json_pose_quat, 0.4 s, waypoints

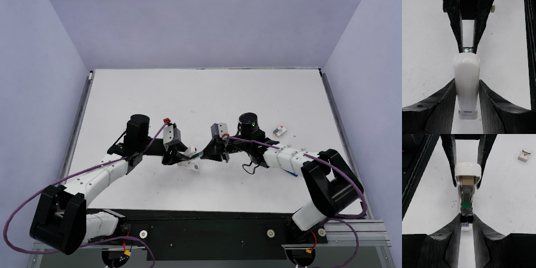R 242 10 136, -9 98 -19, 100 10 1, 16. L 237 65 154, 8 -95 -29, -100 -9 2, 28. Camera -157 10 951, 51 1 -86, -1 -100 -1
{"right": {"position": [0.242, 0.010, 0.136], "rotation": [0.467, -0.515, -0.574, -0.432], "gripper": 0.016}, "left": {"position": [0.237, 0.065, 0.154], "rotation": [0.408, 0.597, -0.536, 0.436], "gripper": 0.028}}

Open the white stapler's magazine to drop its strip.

{"right": {"position": [0.239, 0.003, 0.093], "rotation": [0.477, -0.520, -0.567, -0.424], "gripper": 0.013}, "left": {"position": [0.237, 0.066, 0.155], "rotation": [0.407, 0.597, -0.535, 0.437], "gripper": 0.000}}
